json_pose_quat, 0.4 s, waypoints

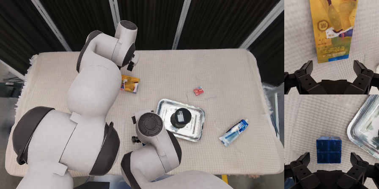R 316 -61 86, 0 0 -100, 33 -95 0, 85. L 652 123 64, -17 30 -94, -94 23 25, 84. Camera 229 -46 854, 36 2 -93, 2 -100 -1
{"right": {"position": [0.316, -0.061, 0.086], "rotation": [0.001, 0.986, 0.165, 0.002], "gripper": 0.085}, "left": {"position": [0.652, 0.123, 0.064], "rotation": [0.023, -0.595, 0.784, 0.176], "gripper": 0.084}}

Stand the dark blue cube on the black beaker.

{"right": {"position": [0.319, -0.057, 0.040], "rotation": [0.001, 0.986, 0.166, -0.002]}, "left": {"position": [0.652, 0.123, 0.065], "gripper": 0.085}}
